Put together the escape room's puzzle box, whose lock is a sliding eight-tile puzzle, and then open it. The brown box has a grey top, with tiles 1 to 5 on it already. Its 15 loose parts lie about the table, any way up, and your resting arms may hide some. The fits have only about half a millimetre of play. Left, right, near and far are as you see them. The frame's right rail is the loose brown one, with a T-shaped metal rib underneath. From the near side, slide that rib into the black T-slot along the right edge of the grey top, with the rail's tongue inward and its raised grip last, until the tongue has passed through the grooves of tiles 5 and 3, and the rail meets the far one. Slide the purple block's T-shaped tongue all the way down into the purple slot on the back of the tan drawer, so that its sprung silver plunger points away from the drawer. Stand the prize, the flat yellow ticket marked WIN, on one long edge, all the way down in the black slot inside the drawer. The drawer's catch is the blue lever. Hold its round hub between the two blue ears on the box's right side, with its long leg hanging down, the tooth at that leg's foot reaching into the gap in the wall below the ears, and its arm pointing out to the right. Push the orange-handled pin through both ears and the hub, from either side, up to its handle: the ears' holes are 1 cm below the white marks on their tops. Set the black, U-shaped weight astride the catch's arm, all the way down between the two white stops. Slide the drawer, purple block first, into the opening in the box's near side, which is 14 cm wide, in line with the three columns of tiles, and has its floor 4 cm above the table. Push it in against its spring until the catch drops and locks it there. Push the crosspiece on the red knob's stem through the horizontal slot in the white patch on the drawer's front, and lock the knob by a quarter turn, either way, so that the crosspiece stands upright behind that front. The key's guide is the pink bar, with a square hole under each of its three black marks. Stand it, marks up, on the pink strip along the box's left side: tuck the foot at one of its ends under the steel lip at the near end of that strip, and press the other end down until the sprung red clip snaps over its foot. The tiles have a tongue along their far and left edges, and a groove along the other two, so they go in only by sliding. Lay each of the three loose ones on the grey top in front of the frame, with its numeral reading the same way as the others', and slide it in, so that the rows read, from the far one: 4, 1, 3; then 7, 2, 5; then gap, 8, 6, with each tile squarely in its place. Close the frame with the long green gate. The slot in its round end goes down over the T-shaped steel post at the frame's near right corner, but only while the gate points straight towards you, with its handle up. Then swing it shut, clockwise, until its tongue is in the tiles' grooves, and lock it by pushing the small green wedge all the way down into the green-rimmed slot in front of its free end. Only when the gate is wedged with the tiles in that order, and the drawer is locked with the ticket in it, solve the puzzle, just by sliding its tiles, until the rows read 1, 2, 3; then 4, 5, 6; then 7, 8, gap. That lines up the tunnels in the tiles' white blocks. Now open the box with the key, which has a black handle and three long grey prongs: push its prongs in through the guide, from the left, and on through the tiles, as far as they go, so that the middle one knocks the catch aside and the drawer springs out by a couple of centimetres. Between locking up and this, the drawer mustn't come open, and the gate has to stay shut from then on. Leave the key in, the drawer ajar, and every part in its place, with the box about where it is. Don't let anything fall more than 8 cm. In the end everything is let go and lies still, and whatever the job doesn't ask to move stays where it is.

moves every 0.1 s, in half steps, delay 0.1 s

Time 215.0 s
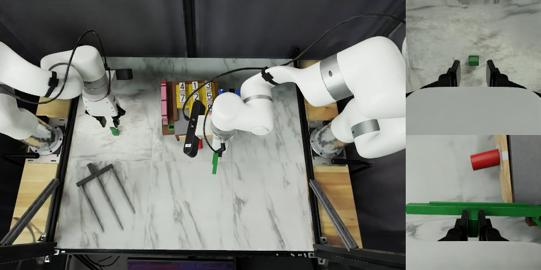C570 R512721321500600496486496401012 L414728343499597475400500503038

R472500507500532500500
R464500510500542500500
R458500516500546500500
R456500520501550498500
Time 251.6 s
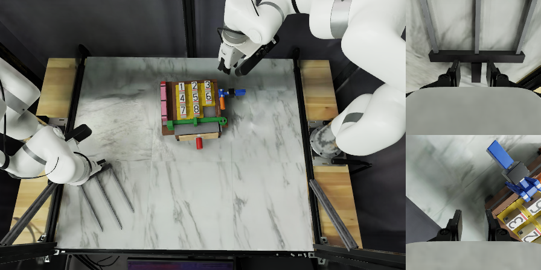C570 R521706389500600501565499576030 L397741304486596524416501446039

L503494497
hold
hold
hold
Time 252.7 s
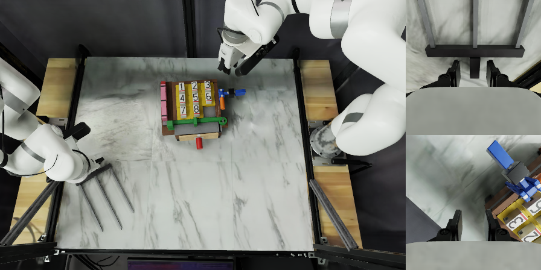C570 R521706389500600501565499576030 L395740305484596524416500446039

L493518508
L495518507
L495516507
L496512505502500501460
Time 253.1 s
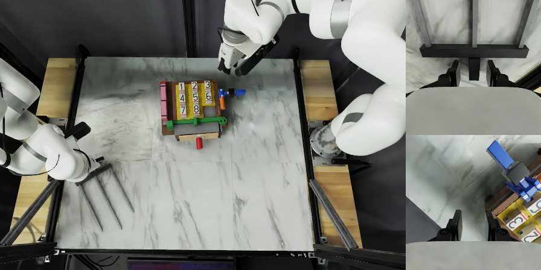C570 R521706389500600501565499576030 L394743306484596524416500446039

L496508505502500501460
L497502501500500500472
L497502501500500500484
L499502502500500500484
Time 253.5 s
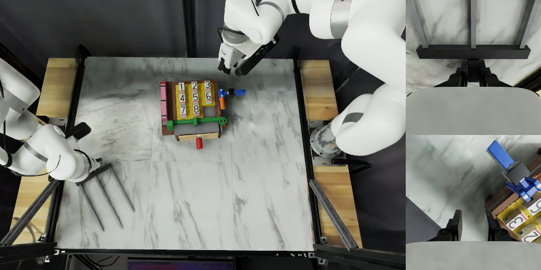C570 R521706389500600501565499576030 L394744307484596525416500446016

L499500502500500500484
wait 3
L500484500
L501466498
L505450515499486497490
L505442538497474497490
L506446570498456495490
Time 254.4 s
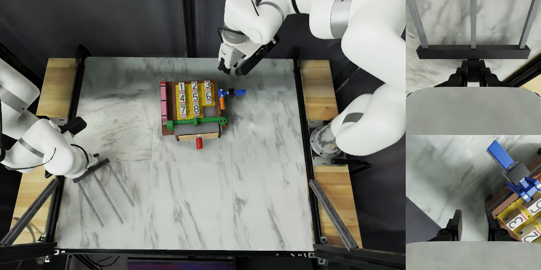C570 R521706389500600501565499576030 L393737310481595524420499440016

L508452593498440495490
L505456600498436495490
L505456602498436495490
L498456602500434496490
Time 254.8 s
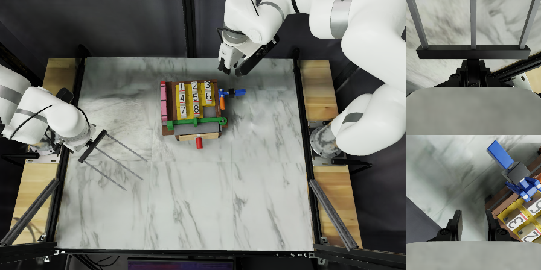C570 R521706389500600501565499576030 L393727330475596514451500413016

L496454601500434496490
L498458591500442496490
L498462585500448496490
L503484561500464496490
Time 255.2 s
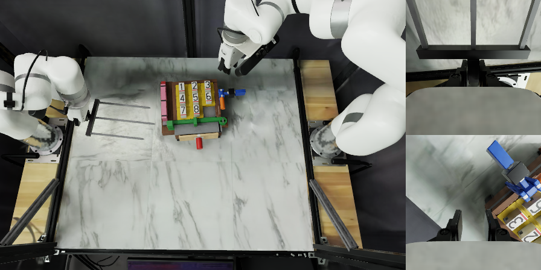C570 R521706389500600501565499576030 L392719350473596502494500400016

L509502540501476498490
L506514517500488500490
L509516505
L506514500
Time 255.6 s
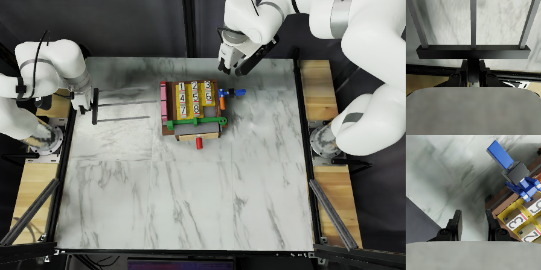C570 R521706389500600501565499576030 L393720357475597498509500400016

L503510499
L503508499
L503506499
hold
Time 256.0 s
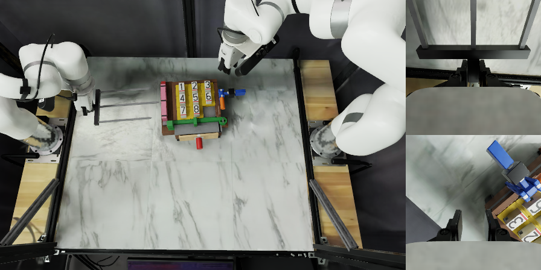C570 R521706389500600501565499576030 L394722357475597498509500400016

hold
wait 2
L506500500
L512500502
L515500501
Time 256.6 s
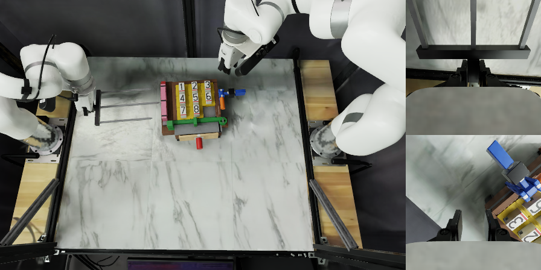C570 R521706389500600501565499576030 L395722357475597498509500400016

L515500501
L515500501
L516498502
L518498503
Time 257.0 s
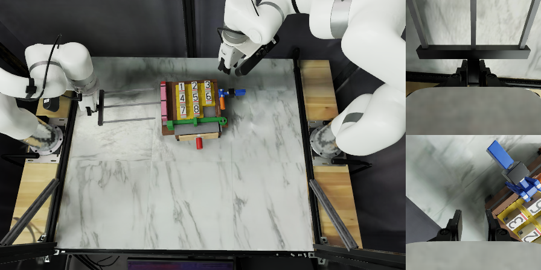C570 R521706389500600501565499576030 L398722357475597498509500400016

L523498502
L525500503
L525500503
L521500501
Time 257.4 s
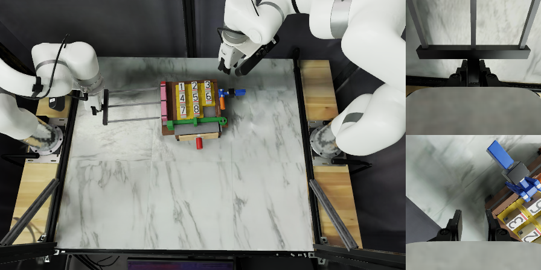C570 R521706389500600501565499576030 L402722358475597498509500400016

L518498503
L518498503
L518500503
L510500502
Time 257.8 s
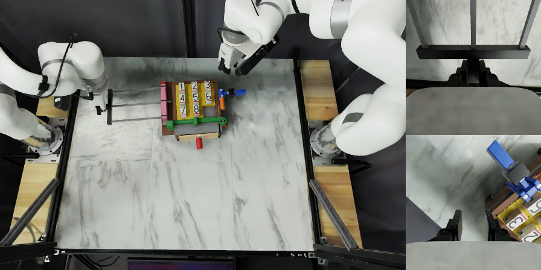C570 R521706389500600501565499576030 L406722358475597498509500400016

hold
hold
hold
L516498502500500500508
L531498503
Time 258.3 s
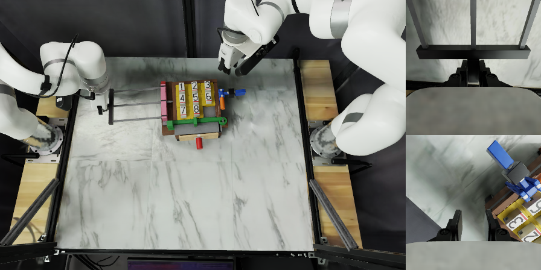C570 R521706389500600501565499576030 L407722358475597498509500400016

L539498504
L541498505
L547498505
L553500507
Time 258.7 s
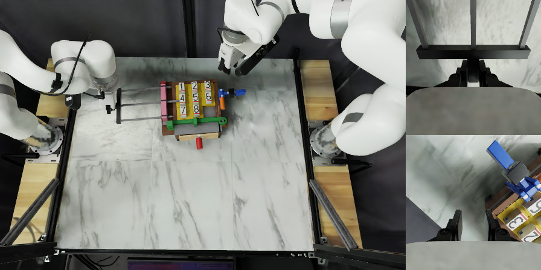C570 R521706389500600501565499576030 L413722359475597498509500400016

L553500507
L549500506
L539498504
L527498502
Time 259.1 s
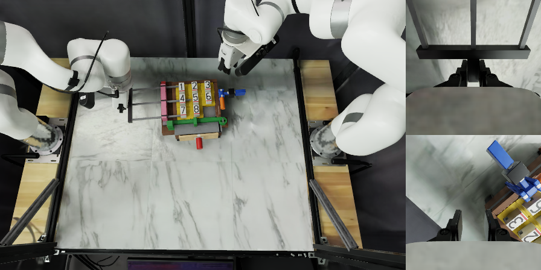C570 R521706389500600501565499576030 L424722360475597498509500400016

L515500501
L504500501
hold
hold
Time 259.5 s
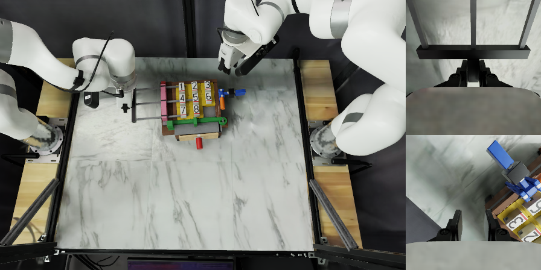C570 R521706389500600501565499576030 L427722360475597498509500400016

L510500502
L521498501
L527498502
L529498502
L535500503
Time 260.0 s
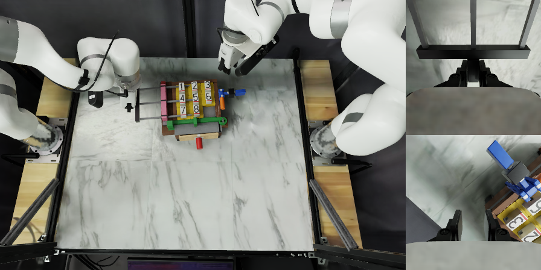C570 R521706389500600501565499576030 L431722360475597498509500400016

L541500505
L545500504
L545498504
L545498504
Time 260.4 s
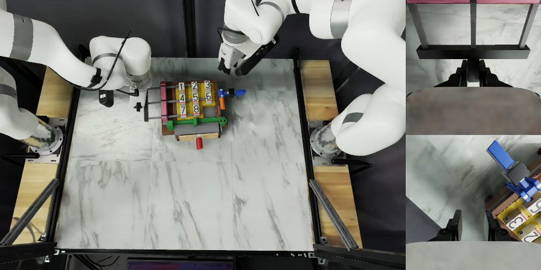C570 R521706389500600501565499576030 L439722361475597498509500400016

L545500504
L544500503
L541500505
L531500503
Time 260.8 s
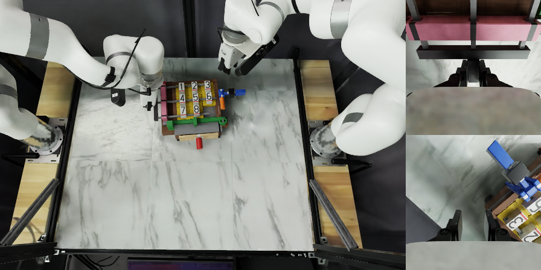C570 R521706389500600501565499576030 L448722362475597498509500400016

L521500501
L513498500
L504498501
hold
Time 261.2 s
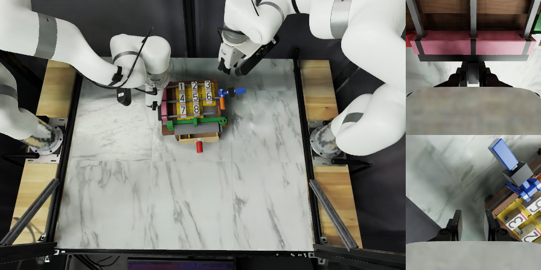C570 R521706389500600501565499576030 L451722362475597498509500400016

hold
hold
hold
L498500499500500500490
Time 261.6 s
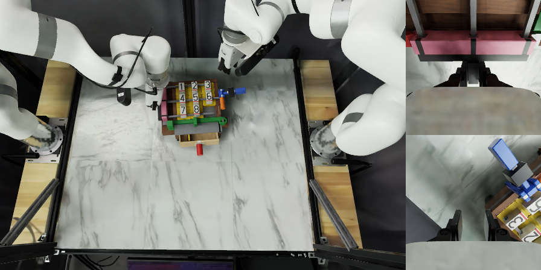C570 R521706389500600501565499576030 L451722362475597498509500400016

L494500500
L494500500
L494500500
L498498499500500500514
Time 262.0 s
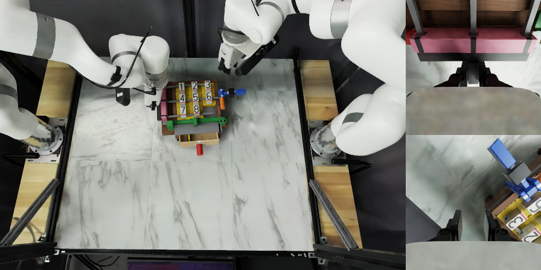C570 R521706389500600501565499576030 L450722362475597498509500400016

L500498500500500500512
L500498500500500500510
hold
hold
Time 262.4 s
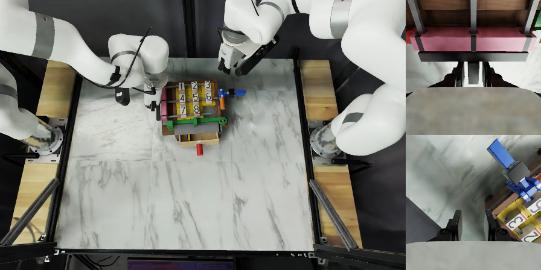C570 R521706389500600501565499576030 L450721362475597498509500400027

hold
R500500517 L504488500
R499500532 L508474501
R499500553 L507456509500500494500
R500500568 L503446514500500487500
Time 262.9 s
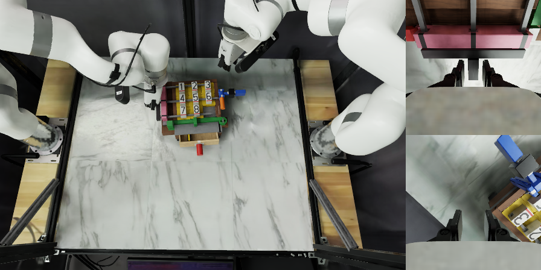C570 R521706393500600501564499576030 L451718362475597497509500400027

R500500564 L488452527502500477500
R499500553 L474462535504500472500
R501500539 L466474528502498477500
R500500528 L473482520502500484500
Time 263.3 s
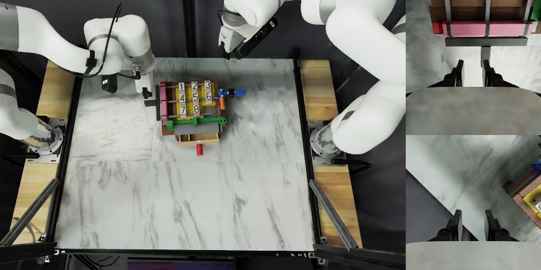C570 R521706405500600501565499576030 L449709368491600499508500400027

R500500513 L482488515502500490500
R499500504 L487490512501498492500
L493496506
hold
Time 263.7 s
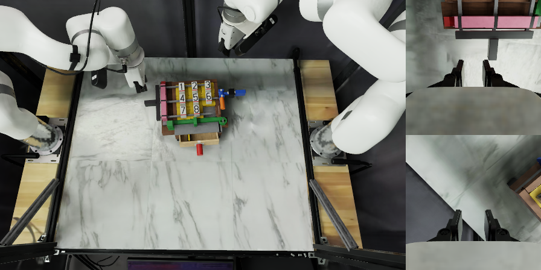C570 R521706408500600501565499576030 L445706371499600500509500400027

hold
hold
hold
hold
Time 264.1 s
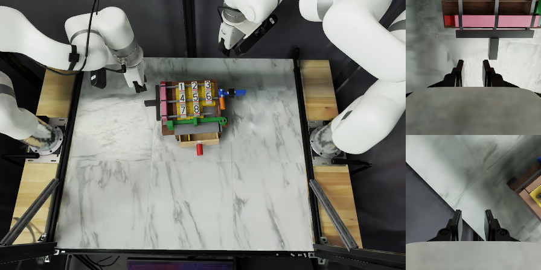C570 R521706408500600501565499576030 L445706371499600500509500400027

hold
hold
hold
hold
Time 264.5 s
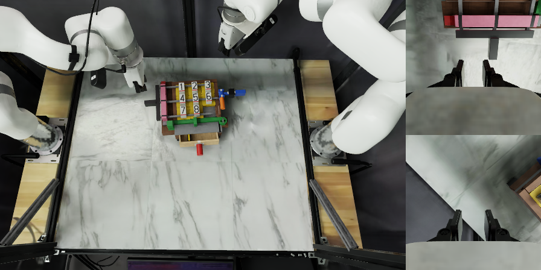C570 R521706408500600501565499576030 L445706371499600500509500400027

hold
hold
hold
hold
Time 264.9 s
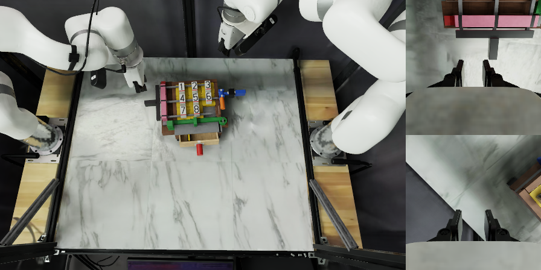C570 R521706408500600501565499576030 L445706371499600500509500400027

done
